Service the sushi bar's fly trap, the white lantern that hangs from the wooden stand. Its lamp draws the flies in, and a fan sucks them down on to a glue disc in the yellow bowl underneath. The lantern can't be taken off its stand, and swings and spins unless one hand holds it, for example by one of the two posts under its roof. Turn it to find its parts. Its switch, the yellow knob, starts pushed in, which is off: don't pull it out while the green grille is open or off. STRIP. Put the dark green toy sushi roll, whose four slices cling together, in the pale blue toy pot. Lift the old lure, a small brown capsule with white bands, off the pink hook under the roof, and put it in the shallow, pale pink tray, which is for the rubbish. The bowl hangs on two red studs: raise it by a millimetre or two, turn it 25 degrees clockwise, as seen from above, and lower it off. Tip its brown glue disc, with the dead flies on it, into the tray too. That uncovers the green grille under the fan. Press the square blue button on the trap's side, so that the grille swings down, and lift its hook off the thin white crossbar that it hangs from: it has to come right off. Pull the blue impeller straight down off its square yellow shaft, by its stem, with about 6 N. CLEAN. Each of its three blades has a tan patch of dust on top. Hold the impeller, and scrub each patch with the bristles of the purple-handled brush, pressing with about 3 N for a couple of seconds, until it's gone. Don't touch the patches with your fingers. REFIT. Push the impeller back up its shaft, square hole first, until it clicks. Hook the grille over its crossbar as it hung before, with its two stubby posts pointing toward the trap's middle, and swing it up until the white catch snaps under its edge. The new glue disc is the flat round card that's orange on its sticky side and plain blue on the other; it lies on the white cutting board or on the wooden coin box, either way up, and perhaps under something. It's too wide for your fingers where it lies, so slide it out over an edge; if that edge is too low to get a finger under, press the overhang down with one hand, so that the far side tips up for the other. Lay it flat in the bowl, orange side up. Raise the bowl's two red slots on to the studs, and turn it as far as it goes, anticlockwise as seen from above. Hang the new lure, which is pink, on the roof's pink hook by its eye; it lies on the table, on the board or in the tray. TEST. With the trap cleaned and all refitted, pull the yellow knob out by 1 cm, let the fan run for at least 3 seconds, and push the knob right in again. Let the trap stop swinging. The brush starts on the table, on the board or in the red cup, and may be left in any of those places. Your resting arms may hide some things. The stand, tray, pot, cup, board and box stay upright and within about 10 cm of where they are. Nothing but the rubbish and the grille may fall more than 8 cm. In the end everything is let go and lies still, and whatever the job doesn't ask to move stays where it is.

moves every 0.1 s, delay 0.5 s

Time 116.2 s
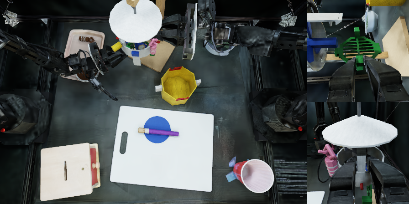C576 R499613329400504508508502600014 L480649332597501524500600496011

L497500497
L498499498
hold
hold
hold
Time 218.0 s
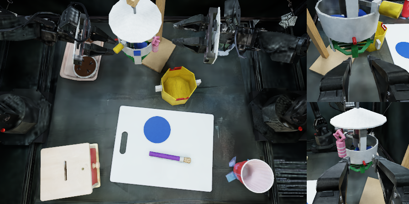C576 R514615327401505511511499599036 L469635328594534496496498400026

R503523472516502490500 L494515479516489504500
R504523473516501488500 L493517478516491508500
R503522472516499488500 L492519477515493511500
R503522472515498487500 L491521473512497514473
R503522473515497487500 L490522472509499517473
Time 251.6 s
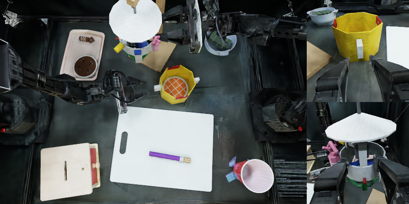C576 R501614331400503494494502600040 L496664303596521520520501402033

R500497502502500501460
R500497502502500501460
R500497501501500501475
R500497501501500501487
R500497501501500501487
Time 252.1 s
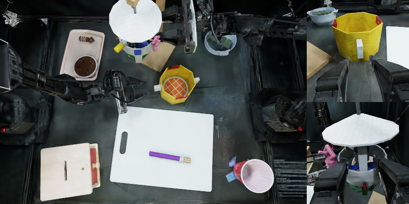C576 R498614331400503494494502600040 L496664303596521520520501402033

R500498501501500501487
R500498500500504501490
R500498499500508500490
R500498494499515500490
R502498491499520500490
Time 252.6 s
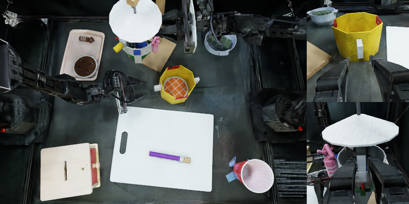C576 R498614331400503494494501600014 L496664303596521520520501402033

R502499489497522500490
R502499488497522501490
R502500489496520501490
R502499489496520501490
R501499489497520501490
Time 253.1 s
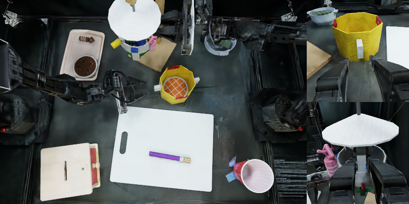C576 R498614332400502503503498600014 L496664303596521520520501402033

R501500489497520501490
R500500490497521502490
R497499492497522502490
R497499495498514502490
R499498498499506502490
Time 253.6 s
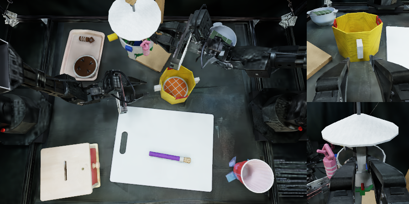C576 R497614329407502536536497593014 L496664303596521520520501402033

hold
R500498500
R500498500
R500498500
hold
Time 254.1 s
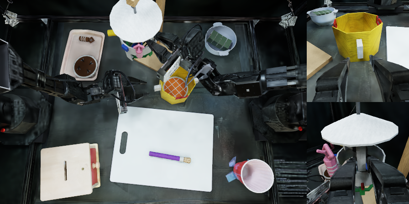C576 R497614326422503562563499578014 L496664303596521520520501402033

R500498500
R500498500
R500498499
hold
hold
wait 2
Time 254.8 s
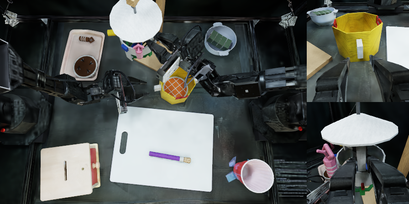C576 R497614326422502563563500578014 L496664303596521520520501402033

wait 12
L511503502499500499500
R500500500 L521505504499498499500
R501501500 L525508504
R500502500 L523509502500499500500
L518509500
L514507499
L508507498
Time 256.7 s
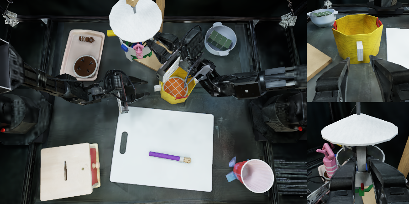C576 R497614326422502563563500578014 L499663304596520521521500402033

L504505497
L502505497
L501504497
L501504497500500501466
L501504497500500501466
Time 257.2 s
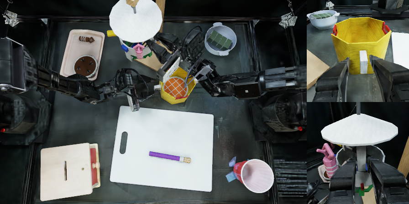C576 R497614326422502563563499578014 L506665306596518523523499403033

L501504497500501501480
L500503499500501501489
L500503499500501501489
L499503499500500501489
L499496499
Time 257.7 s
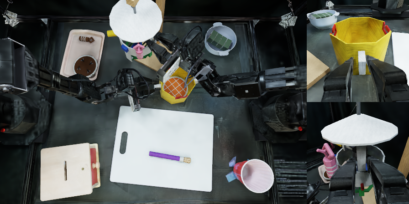C576 R497614326422502563563499578014 L507665306596519523523499403016

L499489499
L490484497500494500490
L482480496500488499490
L474481496501483498490
L469484500501480498490
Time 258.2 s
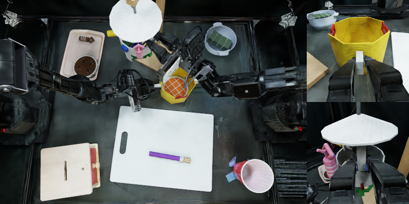C576 R497614326422502563563499578014 L507665306596519522523500403012

L467486514501480498490
L467487527501481498490
L476488526501486498490
L475490528501488498490
L475490529502490498490
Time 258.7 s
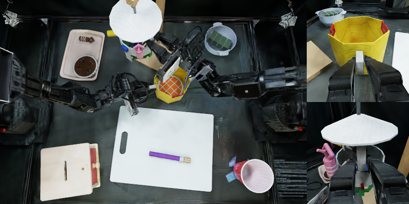C576 R497614326422502563563499578014 L501663304591521536536501407012

L474490531502491498490
L480490524501493498490
L482491517501496498490
L483492512
L484492512
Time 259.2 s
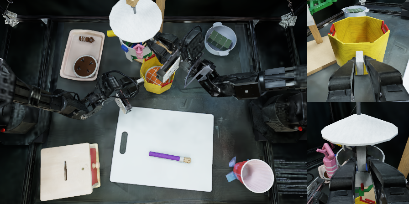C576 R497614326422502563563499578014 L491661311582521554555501416012

L486492511
L487492510
L488493508
L489493508
L489493508
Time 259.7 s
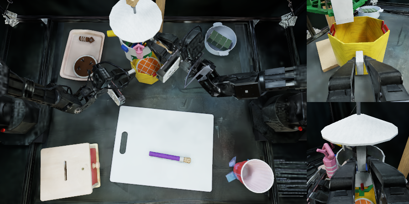C576 R497614326422502563563499578014 L483660318578520559560502420012

L489493508
L491494506
L494494505
L496494503
L496494503
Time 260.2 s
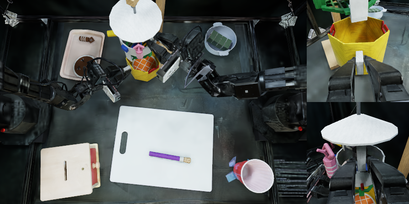C576 R497614326422502563563499578014 L479659321578520559560502420012

L496494504
L496494503
L497496503
L498498502
L499499501
hold
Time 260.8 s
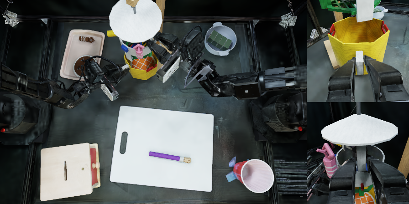C576 R497614326422502563563499578014 L478659322578520559560502420012

hold
hold
hold
L503500502505497496490
L506500504510495493490
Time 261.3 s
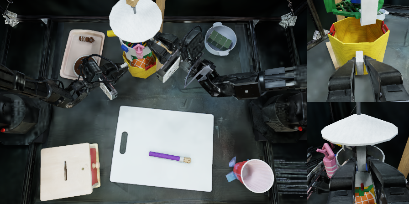C576 R497614326422502563563499578014 L477658322578518560561502421012

L507497501508497495490
L507492497504499497490
L505490498
L505486497
L503488495
L500492492
L500493491
L499493492499501502490
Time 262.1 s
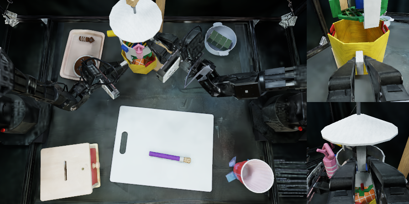C576 R497614326422502563563499578014 L477656324575509566566504425012

L500490494498501503490
L500488495498501503490
L500485496497501504490
L501483496496501504490
L502481495495502505490
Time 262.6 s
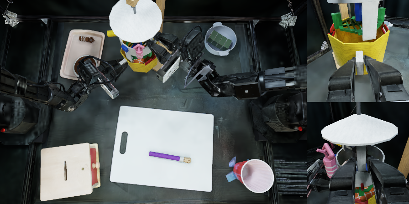C576 R497614326422502563563499578014 L477651323575507566566504425012

L502481495495502505490
L504487496496501503490
L506493497
L507496498
L507497498
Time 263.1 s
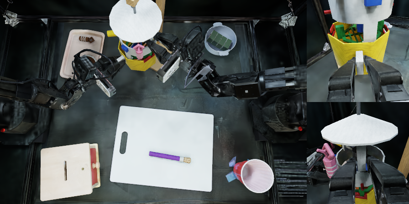C576 R497614326422502563563499578014 L476644322574514566566503425012

L507497498
L507497498
L505498498
L503500498
L502500498
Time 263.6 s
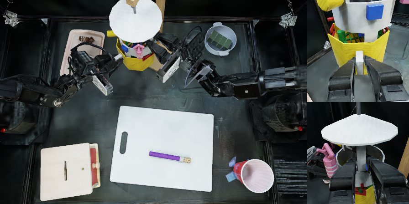C576 R497614325422502563563500578014 L475640322573519565566502425012

L502501498
L501501499
L501502499
L500502500
hold
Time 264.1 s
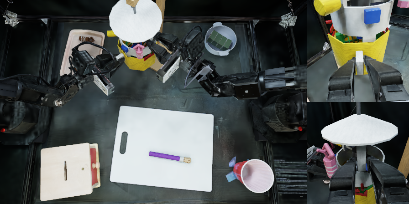C576 R497614326422502563563499578014 L476639322574519565565502424012

hold
hold
hold
hold
L500501499501500499490
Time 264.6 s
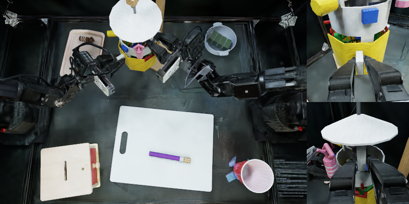C576 R497614326422502563563499578014 L477639321574519564565502424012

hold
L501500499501499498490
L500501499
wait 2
L500496500
L500493500
L500493500
L500491500
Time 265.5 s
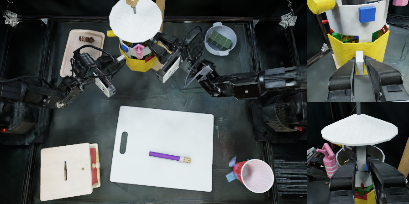C576 R497614326422502563563499578014 L477640321574517564565503424012

L500489500
L500490500
L500489500
L500489500
L500491499
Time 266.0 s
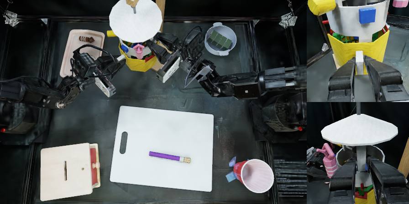C576 R497614326422502563563499578014 L477639321574518565566502424012

L500490499
L500489499
L500490500
L500490500
L500489500
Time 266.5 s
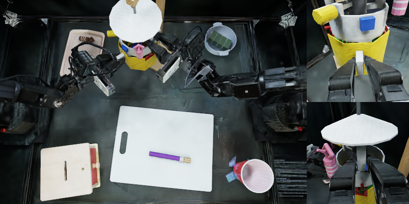C576 R497614326422502563563499578014 L477637321574518565566502425012

L500490500
L501493500
L501494500
L501495500
L500496500
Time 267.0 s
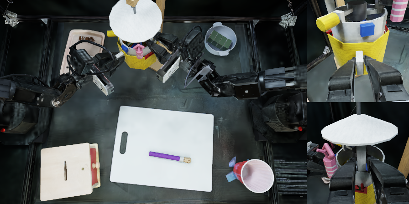C576 R497614326422502563563499578014 L477634321574518565566503425012

L500496500
L500497500
L500498500
hold
hold
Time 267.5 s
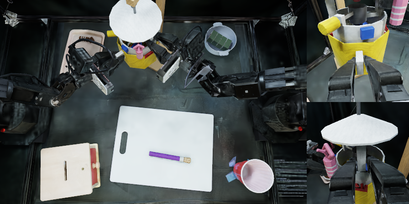C576 R497614326422502563563499578014 L477633321574518565566502425012

hold
hold
L501499499501497500490
L503499497500494501490
L506499495500489500490
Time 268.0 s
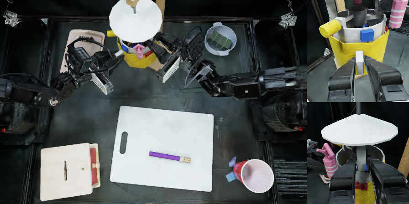C576 R497614326422502563563499578014 L477632321574517565566502424012

L508501493500485500490
L509501492500482499490
L509502493500481499490
L508501494500481499490
L508501495500482500490
L506501496500488500490
L506501497500490499490
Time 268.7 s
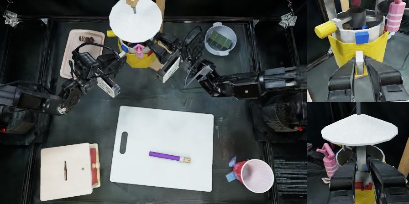C576 R497614326422502563563499578014 L479631319564517575576502435012

L507501497500489500490
L507501497500488500490
L506501497500493500490
R500500498 L504501498
R499501497 L502501499
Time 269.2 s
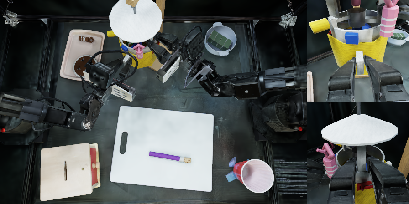C576 R497614326422501563563499578014 L482632317545517588589501454012

R498500496 L502502499501502500490
R498500496 L501503500501503500490
R499501497 L501505500501504500490
R499500497 L500504500501504500490
R499500497 L500503500501503501490
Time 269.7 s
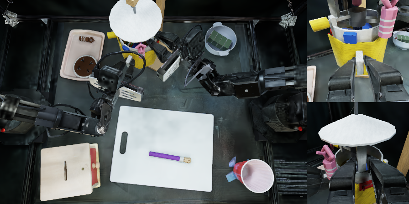C576 R497614326423501563563499577014 L484632316532518593594501467012

R499500497 L500503500
R499500497 L500502500
R499500497 L500502500
R499500497 L500502500
R499500497
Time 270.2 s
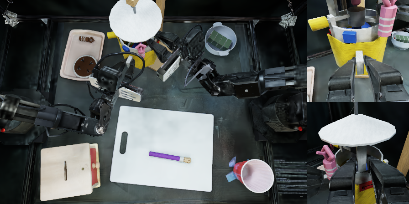C576 R497614326423501563563499577014 L484632316534517592594500465012

R499500497
R499500497
R500500497 L499501500500500500523
R500500497 L500501500500500500523
R501500497 L499500500500500500518
